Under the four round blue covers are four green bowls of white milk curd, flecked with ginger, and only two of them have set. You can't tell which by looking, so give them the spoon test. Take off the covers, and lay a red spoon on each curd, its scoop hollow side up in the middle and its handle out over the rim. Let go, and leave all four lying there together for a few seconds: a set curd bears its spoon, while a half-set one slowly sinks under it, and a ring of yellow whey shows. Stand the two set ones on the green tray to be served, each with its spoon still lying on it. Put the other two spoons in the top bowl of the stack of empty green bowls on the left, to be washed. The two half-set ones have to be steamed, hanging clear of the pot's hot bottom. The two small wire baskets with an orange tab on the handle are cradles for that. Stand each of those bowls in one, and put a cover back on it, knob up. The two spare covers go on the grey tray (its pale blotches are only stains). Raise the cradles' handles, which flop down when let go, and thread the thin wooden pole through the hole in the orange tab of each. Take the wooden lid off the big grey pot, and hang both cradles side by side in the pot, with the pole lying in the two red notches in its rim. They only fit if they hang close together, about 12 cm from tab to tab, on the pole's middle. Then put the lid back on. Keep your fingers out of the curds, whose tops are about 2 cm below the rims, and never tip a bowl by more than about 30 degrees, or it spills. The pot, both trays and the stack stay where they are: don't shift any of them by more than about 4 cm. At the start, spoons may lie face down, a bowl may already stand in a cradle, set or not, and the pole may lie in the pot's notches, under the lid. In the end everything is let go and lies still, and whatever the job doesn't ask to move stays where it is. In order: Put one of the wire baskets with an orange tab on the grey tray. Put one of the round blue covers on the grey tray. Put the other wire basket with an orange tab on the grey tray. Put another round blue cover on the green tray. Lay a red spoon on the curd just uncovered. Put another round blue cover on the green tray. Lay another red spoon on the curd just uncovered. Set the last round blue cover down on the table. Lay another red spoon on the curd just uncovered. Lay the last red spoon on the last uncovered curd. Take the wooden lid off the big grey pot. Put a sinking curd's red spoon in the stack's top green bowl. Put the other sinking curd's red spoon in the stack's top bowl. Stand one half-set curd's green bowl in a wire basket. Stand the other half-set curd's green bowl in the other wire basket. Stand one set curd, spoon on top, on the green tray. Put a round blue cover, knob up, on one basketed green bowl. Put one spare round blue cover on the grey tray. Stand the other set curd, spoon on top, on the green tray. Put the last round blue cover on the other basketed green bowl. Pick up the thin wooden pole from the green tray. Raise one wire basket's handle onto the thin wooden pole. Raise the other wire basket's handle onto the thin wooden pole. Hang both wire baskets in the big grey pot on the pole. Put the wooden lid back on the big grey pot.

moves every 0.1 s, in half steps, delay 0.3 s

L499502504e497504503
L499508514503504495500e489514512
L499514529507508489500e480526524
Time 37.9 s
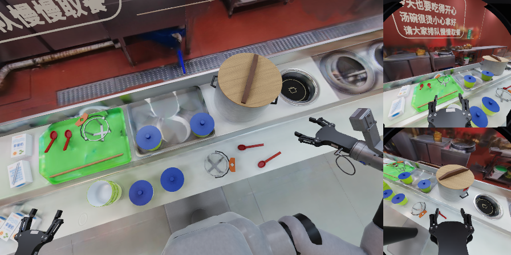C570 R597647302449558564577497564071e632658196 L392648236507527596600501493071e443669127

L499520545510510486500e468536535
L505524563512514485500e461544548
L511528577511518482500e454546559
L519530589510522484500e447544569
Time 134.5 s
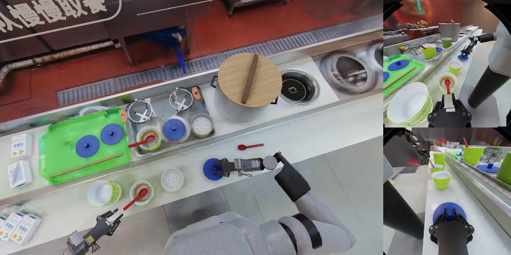C570 R525729275408538496495500600019e624679212 L424707228559550564573501432024e432650123

R498518500
R500512500500500502518
R500506500500500502518e502498507
R498502500500500500515e504496507
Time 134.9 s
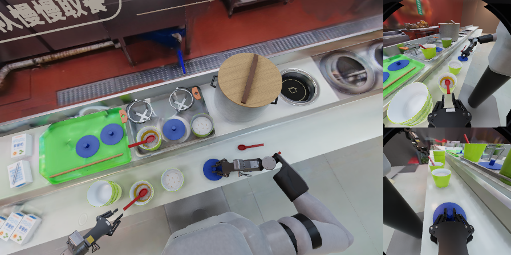C570 R526733275408538496495500600019e624680212 L424707228559550564573501432024e432650123

hold
hold
hold
hold
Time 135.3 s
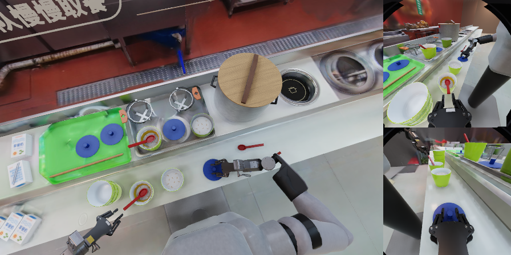C570 R525734276407538496495499600035e624680213 L424707228559550564573501432024e432650123

R510494501
R520486501
R526482502
R521486499
R521486499
R523484500e517472504
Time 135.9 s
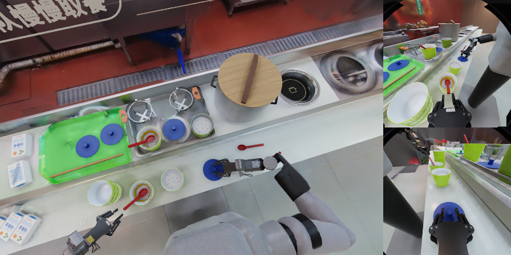C570 R528732276408538496495500600035e625678213 L424707228559550564573501432024e432650123

R524484502e521470507
R516490500
R508496500
hold
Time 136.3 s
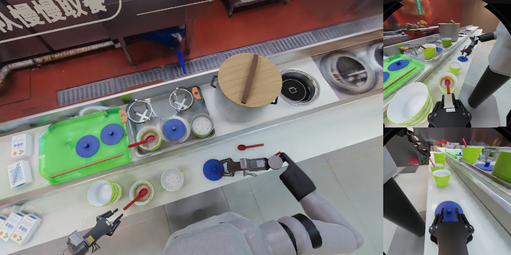C570 R532729276407538496495500600035e628675212 L424707228559550564573501432024e432650123

hold
hold
R498498500e501500504
R492498500500494502500e503500519
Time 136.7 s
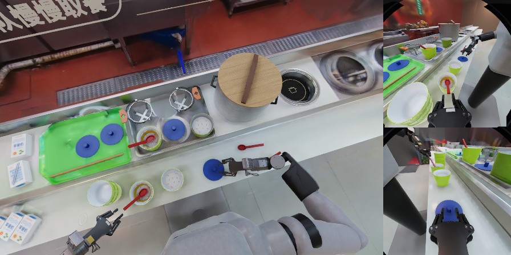C570 R533728276408538496495500600035e629672214 L424707228559550564573501432024e432650123

R482498498500486502500e506498543
R481500503500482500500e507492564
R486500507501478496500e509480577
R497504512502476492500e511468587
R515508520503478486500e510454589
R538512530503482480500e511438585
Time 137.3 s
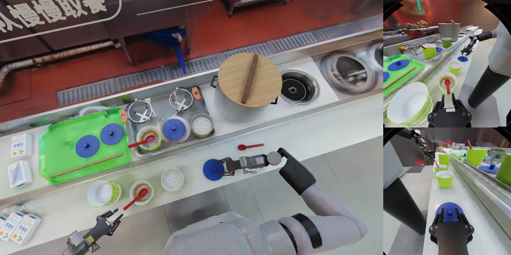C570 R530728275408537486485501599035e630671222 L424707228559550564573501432024e432650123

R563510545504488476500e509424577
R588508559505494472500e511412563
R612500572506500468500e509404546
R631490578508508467500e510400525
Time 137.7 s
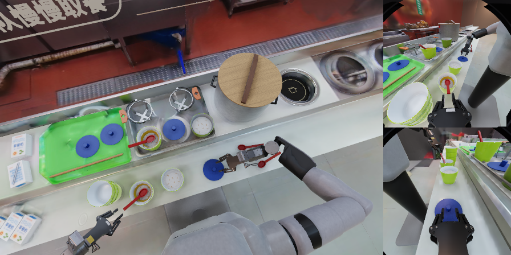C570 R535730279415546474472502596035e632661238 L424707228559550564573501432024e432650123

R642478581512516470500e512402503
R648468575511522472500e510410486
R645462563510526476500e508420475
R632460550509526482500e506436468
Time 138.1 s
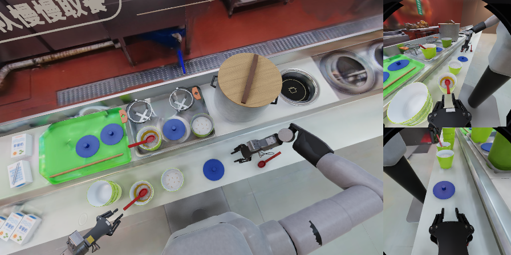C570 R557730291426563477475505597035e634643246 L424707228559550564573501432024e432650123

R612464537508522485500e506452468
R584470525507518489500e503466472
R550480515503512495500e502480482
R521492505e502494492
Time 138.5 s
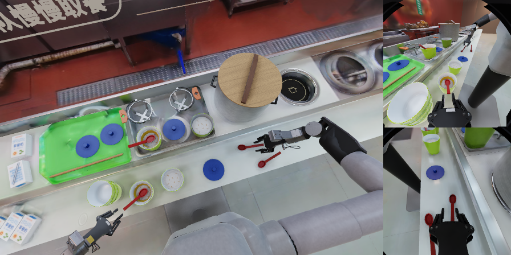C570 R584723302433574493492502600035e636628242 L424707228559550564573501432024e432650123

R506498501
hold
hold
hold
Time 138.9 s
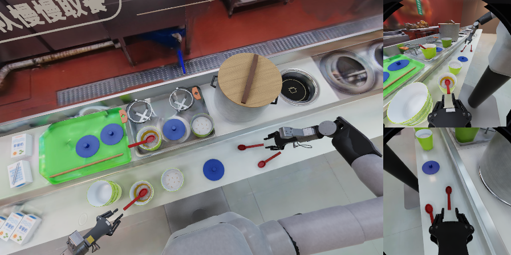C570 R593719305436577499499500600035e636624239 L424707228559550564573501432024e432650123

R494510500500500500491
R485520500500498500491
R480526497500498500493
R484520496
R487518495
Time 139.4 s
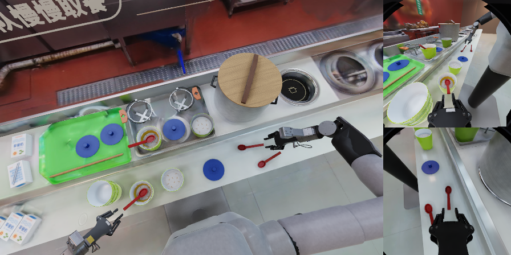C570 R592720305436577499498500600030e636625239 L424707228559550564573501432024e432650123

R486520497
R484520496
R484518496
R488512497
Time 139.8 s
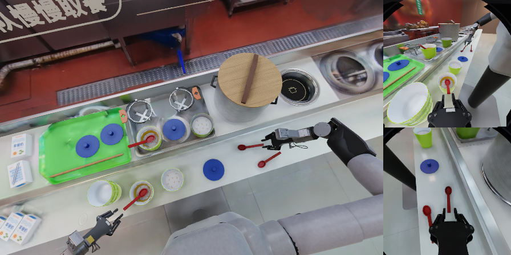C570 R590724305436577499498499600026e636627240 L424707228559550564573501432024e432650123

R488512497
R490514498
R488514497
R490514498
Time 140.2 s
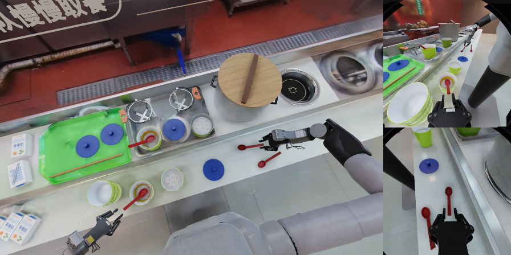C570 R588727305436577499498499600026e636628241 L424707228559550564573501432024e432650123

R493508496500500500474
R497504497500500500474
R499502498498500500486
R499502498498500500489
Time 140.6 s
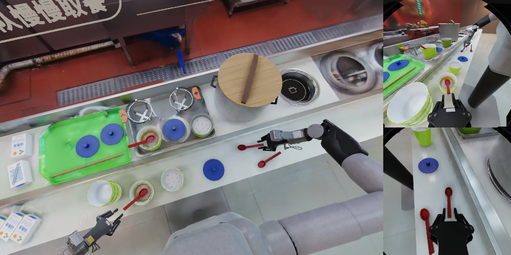C570 R587729305436577499498499600021e636629242 L424707228559550564573501432024e432650123

R498502500500500500489
R498502500500500500489
R498492500
R498480500
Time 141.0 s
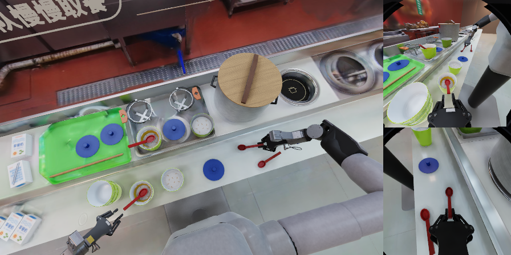C570 R587729305436577499498500600012e636629242 L424707228559550564573501432024e432650123

R498474501
R498474501
R498484501
R498492501
hold
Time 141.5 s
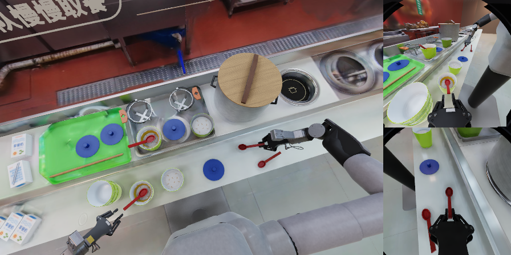C570 R587726304436577499498500600012e636628241 L424707228559550564573501432024e432650123

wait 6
R454486495496494507490e501510504
R359450477489482518490e499530512
R289414453487468526490e497546520
R318410452492468523490e497538522
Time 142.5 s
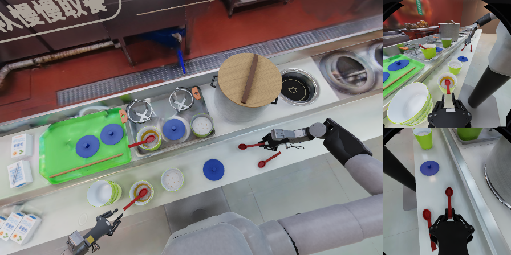C570 R586724304436577498498501600012e636628241 L424707228559550564573501432024e432650123

R411450475499484510490e497518512
R478486497
hold
hold
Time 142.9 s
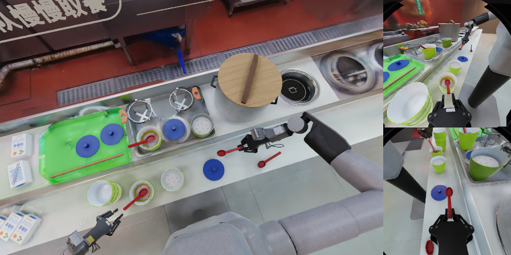C570 R555711297429567481481507598012e636633243 L424707228559550564573501432024e432650123

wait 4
R482502499500500502490e498510508
R432502493497498505490e492528525
R367496479496492509490e479552552
R316486460496484509490e462562577
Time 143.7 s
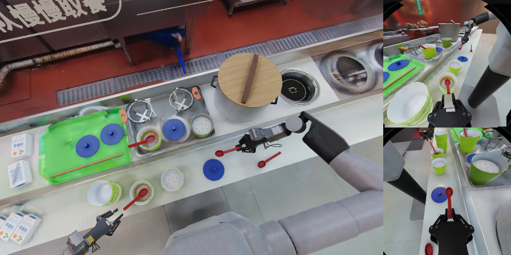C570 R553710296428567481480507598012e635635245 L424707228559550564573501432024e432650123

R297476438501476504490e442558597
R304468419509468496490e425538609
R331466408517466492490e415516608
R374474410522468487490e416494594
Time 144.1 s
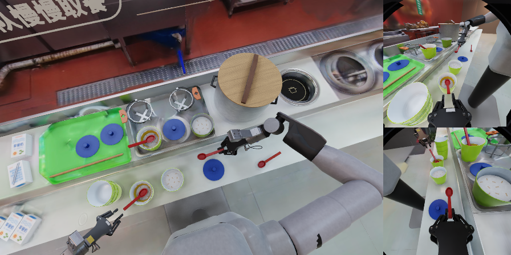C570 R527710292428565476476510597012e630643255 L424707228559550564573501432024e432650123

R418484426522472485490e428484573
R454488453515482489490e451484545
R481492479507492498490e479490519
R496496493
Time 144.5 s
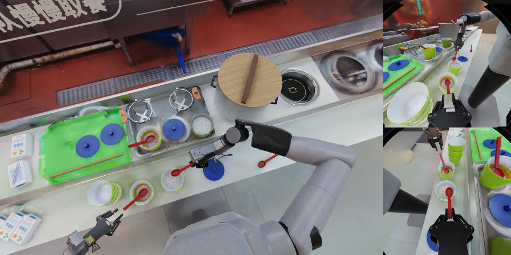C570 R498707276439574470459503591012e616646273 L424707228559550564573501432024e432650123

R499498496
hold
hold
hold
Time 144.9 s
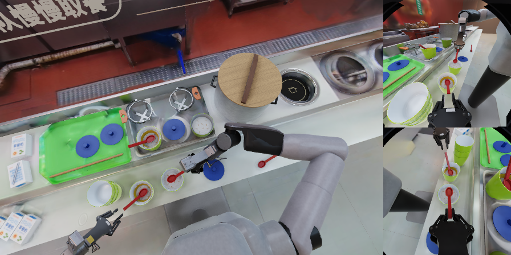C570 R494706272443577471454500589012e611645278 L424707228559550564573501432024e432650123

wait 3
R498512500
R499524498
R500524498
R500524498
R500528502
R500530500
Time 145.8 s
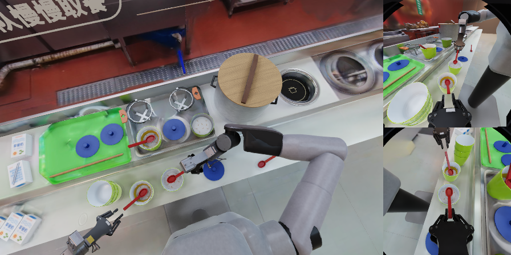C570 R494708272443577470454499589012e611645278 L424707228559550564573501432024e432650123

R500522500
R500518500
R498518500
R498512500500500500514
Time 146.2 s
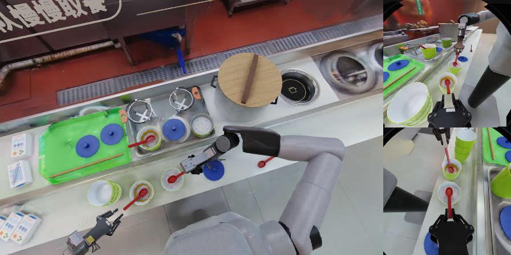C570 R494712272443577470454499589012e610647278 L424707228559550564573501432024e432650123

R500506500500500500513
R500502502500500498511
hold
hold
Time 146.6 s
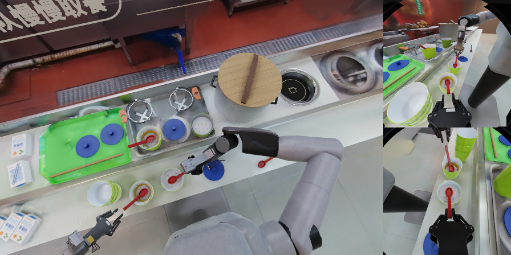C570 R494715271443576470453500589017e610648278 L424707228559550564573501432024e432650123

hold
hold
R505492503
R511480507
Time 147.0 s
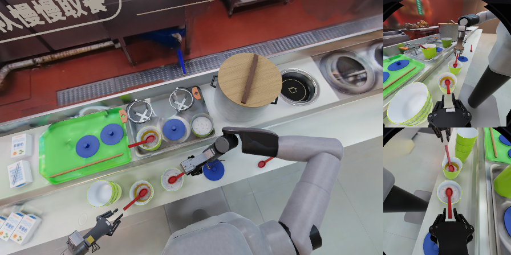C570 R494715271443577470453500589024e610647278 L424707228559550564573501432024e432650123

R514474510
R511478507
R511478507
R513474507
R514472510
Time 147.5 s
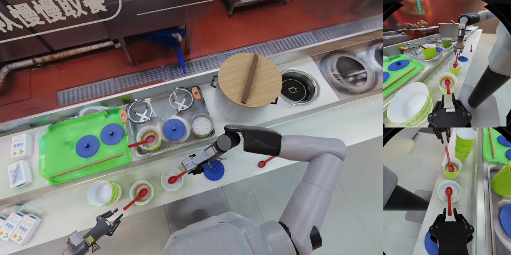C570 R496712273444577470453500588024e611646277 L424707228559550564573501432024e432650123

R511480507
R503490503
hold
hold
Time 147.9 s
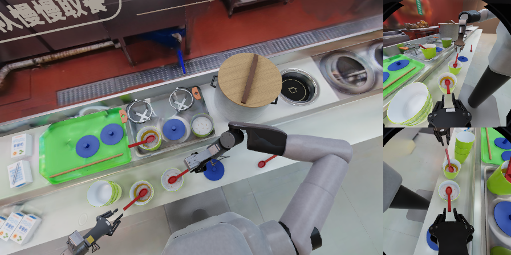C570 R498707274444577470453500588024e613644276 L424707228559550564573501432024e432650123

hold
R504500501500500502500e505502495
R510500511496502507500e516508485
R521502524491508510500e528514472
R539508541488512514500e540516456
R561514551490514516500e550514442
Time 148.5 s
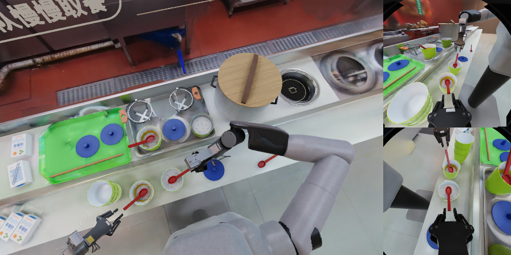C570 R499706274442576470453500588024e615644274 L424707228559550564573501432024e432650123

R590524560493518513500e557506430
R619532561494518509500e559494422
R647538556497516503500e556478419
R672542548503514497500e550458418
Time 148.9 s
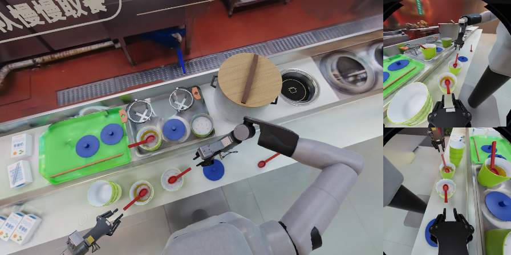C570 R507707282433567470459500591024e622646266 L424707228559550564573501432024e432650123

R690538534507508489500e542442422
R699528519510502484500e529428433
R695514510512496478500e518420445
R686502500511490474500e505412462
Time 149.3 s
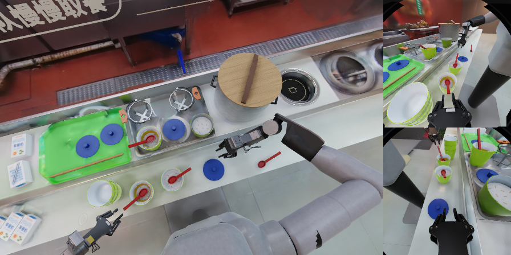C570 R536712291428565475466498594024e632641251 L424707228559550564573501432024e432650123

R673496486507484471500e495410478
R652490485505484470500e488418489
R618484489504484474500e486436497
R586484493503486480500e487454503
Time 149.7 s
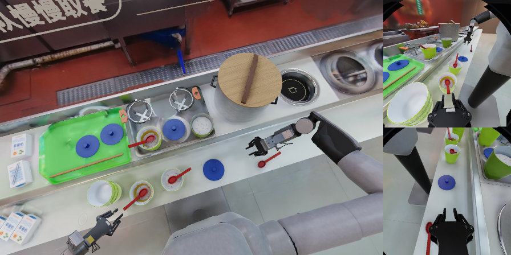C570 R572713293439576478460495592024e636627241 L424707228559550564573501432024e432650123

R550488496501490488500e490472506
R523496498500496494500e495488505
R508500500
hold
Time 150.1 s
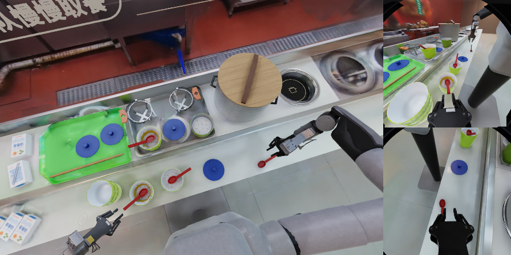C570 R593710291453585475450499587024e634615240 L424707228559550564573501432024e432650123

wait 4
R512506503e499502506
R534520511e496504516
R560536515e493508529
R576546511500500498500e492512533
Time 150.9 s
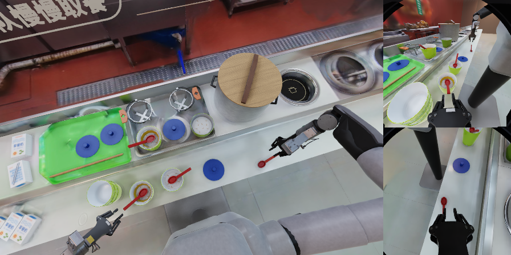C570 R595710291455586474449500586024e633614241 L424707228559550564573501432024e432650123

R575546505499500496500e493514529
R554532499e495512521
R523516498e498506510
R504506499
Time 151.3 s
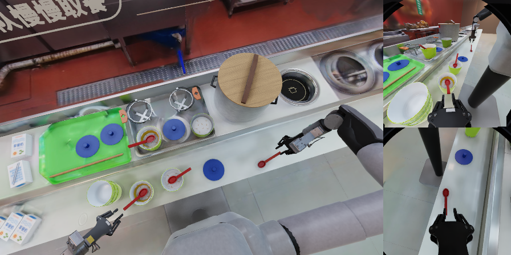C570 R607716294456586475448499586024e632615245 L424707228559550564573501432024e432650123

hold
hold
hold
hold
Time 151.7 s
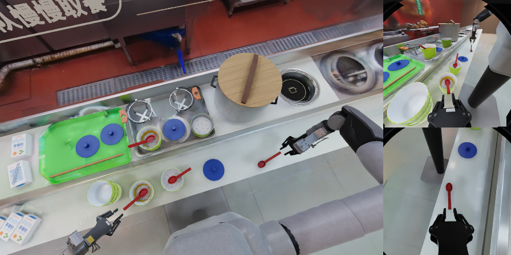C570 R612719294457587474449500586024e631616248 L424707228559550564573501432024e432650123

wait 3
R495510497
R489520493
R486526490
R488520491
R489518493e496498507
R491518494e496498509
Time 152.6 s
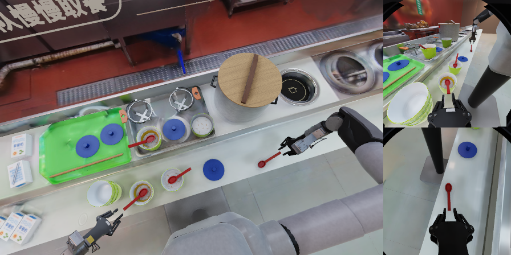C570 R611721294457587475448499586024e632617248 L424707228559550564573501432024e432650123

R494518490499498498500
R494518492
R493512496
R493510496
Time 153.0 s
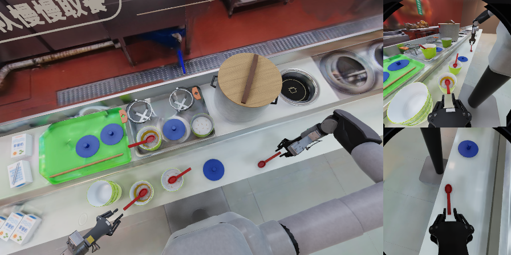C570 R609725293457587475449500586024e631618249 L424707228559550564573501432024e432650123

R495512497
R493514496
R495512497
R494506499500498500476
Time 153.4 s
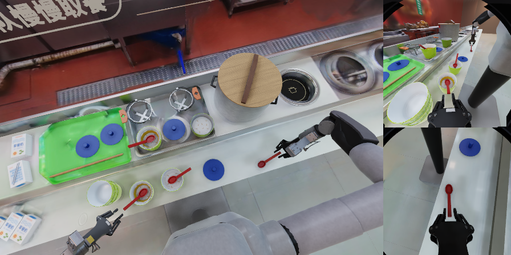C570 R608727292457587474448500586024e632619249 L424707228559550564573501432024e432650123

R498504500500500500476
R498502500500500500487
R500502498500500500489
R500500498500500500489
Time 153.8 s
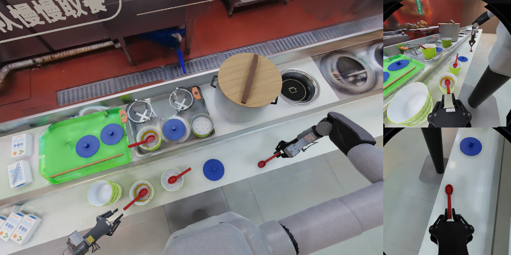C570 R607729292458587474448500585012e632621249 L424707228559550564573501432024e432650123

R500500498500500500489
R500490498
R500480498
R500474500
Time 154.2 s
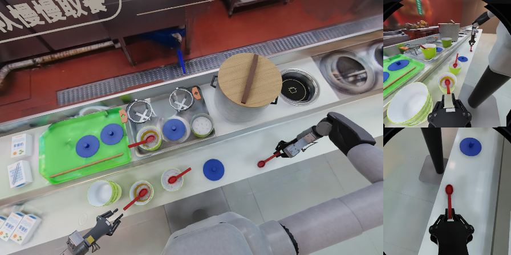C570 R607729292457587474448499585012e632620249 L424707228559550564573501432024e432650123

R500474500
R500484500
R502494500
hold
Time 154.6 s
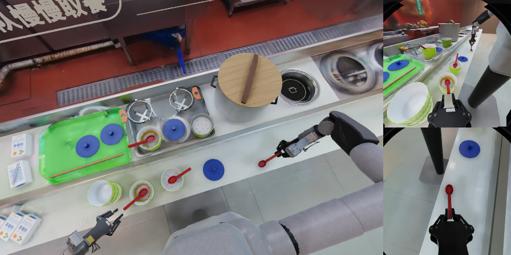C570 R607726292457587474448500586012e631618249 L424707228559550564573501432024e432650123

hold
hold
R483490512501502502490e500498500
R434468541508506508490e498496500
